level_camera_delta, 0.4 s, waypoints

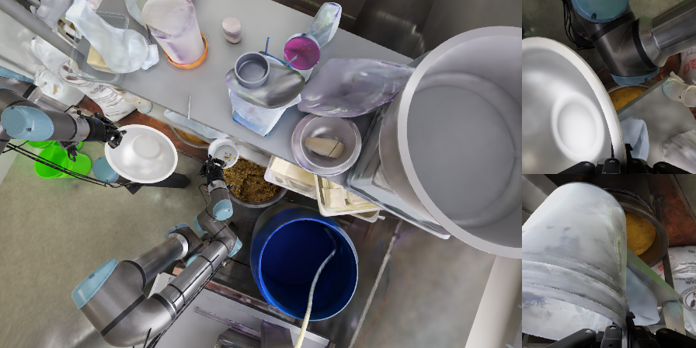R -240 1000 165, -32 55 77, -90 8 -43, 7. L -508 766 222, 7 97 22, -52 -16 84, 5. Camera 1187, 0 100 9, 100 0 0

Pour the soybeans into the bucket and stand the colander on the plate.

R540483508512529512493 L500500500500500500495
